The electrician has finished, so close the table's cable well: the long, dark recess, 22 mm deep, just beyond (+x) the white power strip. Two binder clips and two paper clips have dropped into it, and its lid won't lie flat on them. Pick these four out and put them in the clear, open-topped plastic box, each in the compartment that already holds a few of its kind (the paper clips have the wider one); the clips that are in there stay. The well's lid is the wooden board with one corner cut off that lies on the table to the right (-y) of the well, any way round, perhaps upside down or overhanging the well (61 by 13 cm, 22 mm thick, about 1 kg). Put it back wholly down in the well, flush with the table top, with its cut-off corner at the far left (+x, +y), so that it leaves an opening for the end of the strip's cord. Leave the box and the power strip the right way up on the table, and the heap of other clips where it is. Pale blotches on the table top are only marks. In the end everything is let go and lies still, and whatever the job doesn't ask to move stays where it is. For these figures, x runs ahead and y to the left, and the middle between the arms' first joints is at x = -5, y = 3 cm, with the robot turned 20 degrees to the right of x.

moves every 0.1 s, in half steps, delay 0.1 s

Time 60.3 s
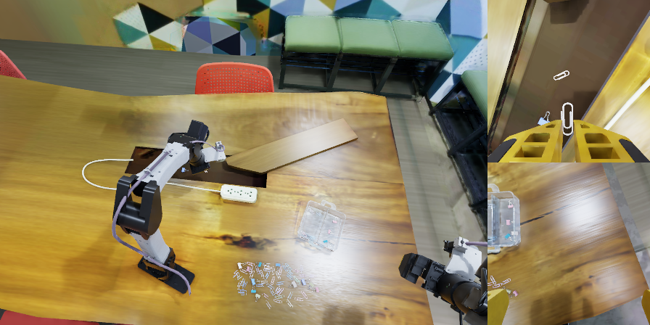C560 R612669269520589540589500454094 L463720375508595529530525408006

L549504464501504497494
L556504459501506497494
L572506451501510496494
L550506461499506498494
L548506462499504498494
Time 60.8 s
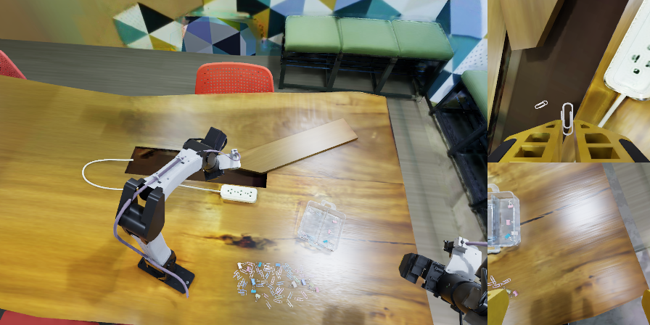C560 R612669269520589540589500454094 L477720369512595529523526406006

L556506459499506498494
L572506451499510496494
L549504464499506498494
L550506468501504497494
L559506469501506497494
